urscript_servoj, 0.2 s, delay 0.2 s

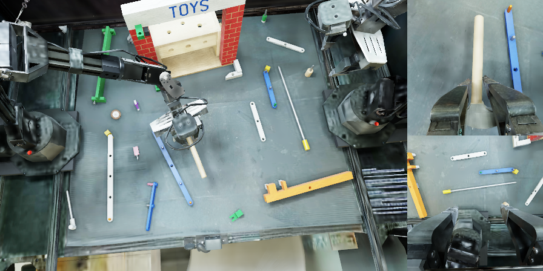R joints -21 -43 28 7 87 -20, 43 -286 279, 0 31 -95, 100 1 0, 60. L joints 9 17 20 -46 53 105, -54 40 59, -55 -23 -80, -38 93 -1, 14. Camera -290 14 818, 32 -2 -95, -8 -100 -1
servoj([-0.3681, -0.7576, 0.4894, 0.1219, 1.5262, -0.3514]) # right
rq_move(0) # right
servoj([0.1604, 0.2968, 0.3499, -0.8025, 0.9196, 1.8292]) # left
rq_move(194) # left

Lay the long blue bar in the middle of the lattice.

servoj([0.2327, 0.0709, 0.5707, -0.8117, 0.8767, 1.7870]) # left
rq_move(255) # left
